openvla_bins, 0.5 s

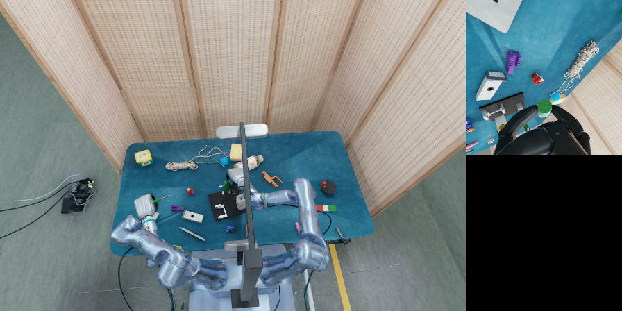R -20 151 1421, -64 58 50, -29 -79 53, 15, tips -28 101 106, -50 113 131, -52 87 95, -55 85 65, -70 83 53. L -386 227 1331, 41 -11 90, -40 -91 7, 15, tips 19 102 110, 43 111 135, 38 76 82, 48 74 63, 62 70 51. Camera 1406, -1 -54 -84

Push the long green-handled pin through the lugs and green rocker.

123 140 150 128 128 128 0 128 128 128 128 128 128 128 128 128 128 128 128 128 128 128 127 133 107 140 130 156 0 128 128 128 128 128 128 128 128 128 128 128 128 128 128 128
